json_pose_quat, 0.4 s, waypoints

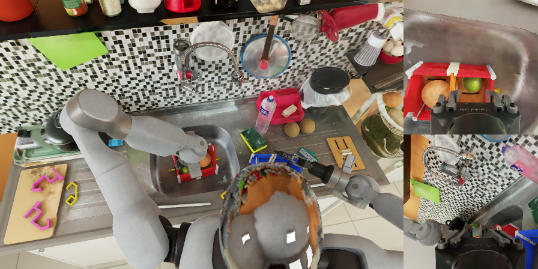R 382 -137 309, 44 89 -11, 43 -32 -84, 16. L 381 206 98, 22 12 -97, -43 90 2, 53. Camera -108 80 1127, 54 7 -84, 12 -99 0
{"right": {"position": [0.382, -0.137, 0.309], "rotation": [0.583, -0.744, -0.038, -0.324], "gripper": 0.016}, "left": {"position": [0.381, 0.206, 0.098], "rotation": [0.123, -0.215, 0.968, 0.036], "gripper": 0.053}}

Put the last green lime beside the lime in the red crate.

{"right": {"rotation": [0.583, -0.744, -0.039, -0.324]}, "left": {"position": [0.402, 0.228, 0.256], "rotation": [0.050, -0.116, 0.990, 0.055], "gripper": 0.070}}
